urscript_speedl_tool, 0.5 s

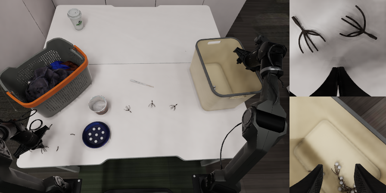R 482 611 512, 16 87 46, 77 18 -61, 39. L -467 840 186, 2 100 -3, 60 1 80, 2. Camera 866, 3 88 48, 100 -3 0

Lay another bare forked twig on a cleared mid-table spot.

speedl(in_tool([0.000, 0.000, 0.000, 0.00, 0.00, 0.00]), a=5) # right
rq_move(153) # right
speedl(in_tool([0.000, 0.001, -0.003, 0.00, 0.00, 0.00]), a=5) # left
rq_move(255) # left
